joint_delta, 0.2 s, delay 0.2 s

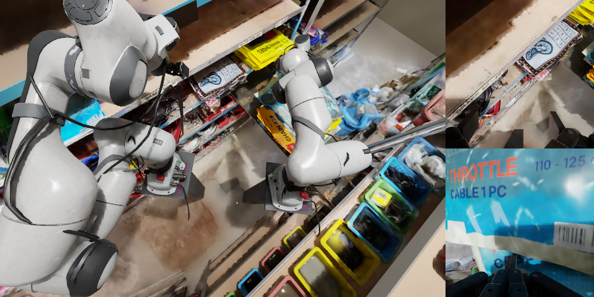R joints 20 83 -41 -63 28 144 146, 774 -456 209, 15 -40 -90, -40 81 -43, 0. L joints -9 -89 -11 -168 -6 105 -11, 241 236 697, 45 0 -89, -1 -100 -1, 88. Camera -167 12 1167, 32 2 -95, 12 -99 2

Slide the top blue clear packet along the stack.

R528432518368507550453500
